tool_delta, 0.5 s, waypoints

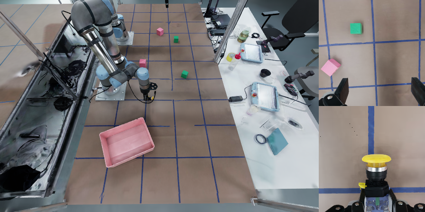R -111 971 624, 0 100 0, 1 0 -100, 34. L 68 606 1364, 11 99 -1, -3 -1 -100, 87. Camera 1012, 0 87 49, 100 0 0

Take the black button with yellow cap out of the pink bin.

R500499514500500500473
